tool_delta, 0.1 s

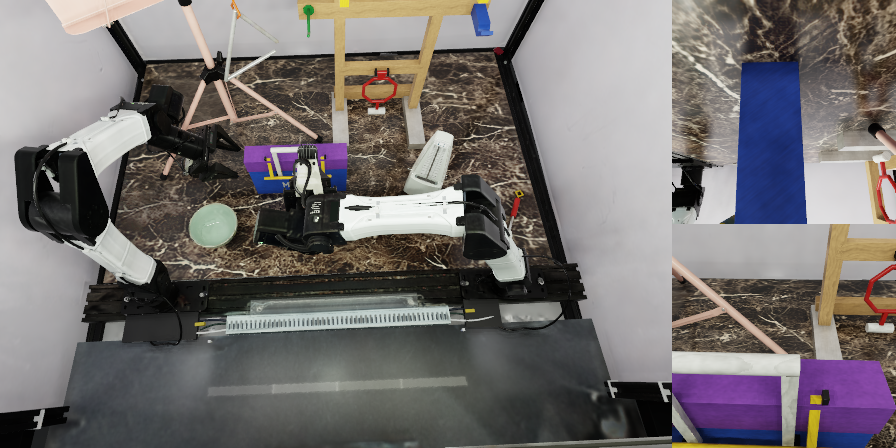R -58 668 395, -4 32 95, 100 1 4, 32. L -255 767 484, 73 69 4, -5 -1 100, 70. Camera 878, -1 92 38, 100 1 0

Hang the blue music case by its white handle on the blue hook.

R500500500500500500501 L493490479503499502499
